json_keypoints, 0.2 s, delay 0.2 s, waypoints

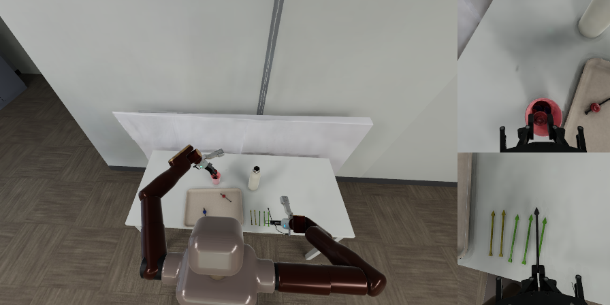R 332 -277 48, 34 33 -88, 15 -94 -30, 3. L 618 101 123, 23 -41 -88, -89 -45 -2, 20. Camera -118 -35 1232, 63 4 -77, 7 -100 1
{"right": {"points": [290.8, -316.7, 153.2, 330.0, -265.9, 51.1, 333.5, -287.5, 44.3]}, "left": {"points": [590.8, 149.6, 228.7, 600.0, 91.3, 122.3, 636.1, 109.7, 123.1]}}

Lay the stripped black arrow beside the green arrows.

{"right": {"points": [280.9, -322.4, 147.6, 322.5, -275.6, 44.7, 324.3, -294.6, 38.7]}, "left": {"points": [591.1, 149.7, 223.9, 607.7, 92.6, 118.5, 633.8, 107.7, 118.8]}}
